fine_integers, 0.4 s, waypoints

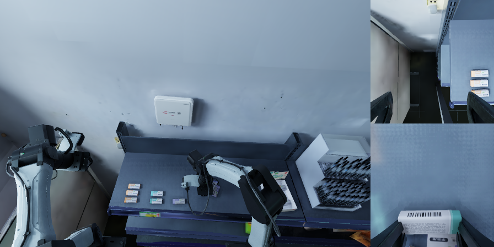R 252 -115 14, -1 -3 -100, 100 8 -1, 52. L 240 382 250, 49 0 -87, -1 -100 -1, 76. Camera -110 -20 887, 67 1 -75, 4 -100 3
25174,-11548,1352,21241,22965,-432,5211,23960,38192,25021,-30386,250,-7906,7646

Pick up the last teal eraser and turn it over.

25338,-11135,7821,22785,22332,2826,4100,23588,32786,22588,-32588,4870,-7391,5586
